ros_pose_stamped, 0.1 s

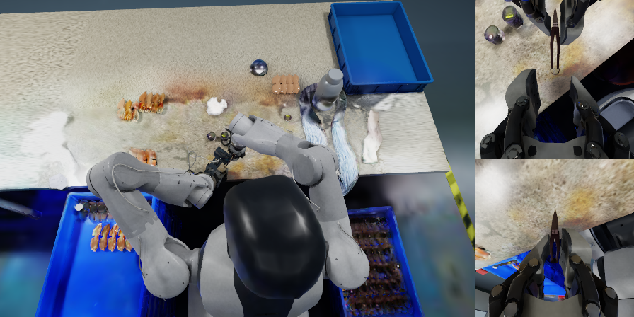R 474 62 95, 3 19 -98, -61 -78 -17, 12. L 410 109 114, 66 -36 -66, -60 -78 -17, 38. Camera -42 47 1202, 41 0 -91, -4 -100 -1
right_pose: {position: {x: 0.4739, y: 0.0619, z: 0.0946}, orientation: {x: -0.943, y: 0.319, z: 0.015, w: 0.094}}
right_gripper: {position: 0.0117}
left_pose: {position: {x: 0.4101, y: 0.1090, z: 0.1144}, orientation: {x: 0.851, y: -0.327, z: 0.407, w: 0.056}}
left_gripper: {position: 0.0379}

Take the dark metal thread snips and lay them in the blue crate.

right_pose: {position: {x: 0.4740, y: 0.0621, z: 0.0949}, orientation: {x: -0.943, y: 0.319, z: 0.014, w: 0.095}}
right_gripper: {position: 0.0000}
left_pose: {position: {x: 0.4154, y: 0.1062, z: 0.1102}, orientation: {x: 0.851, y: -0.327, z: 0.407, w: 0.056}}
left_gripper: {position: 0.0374}
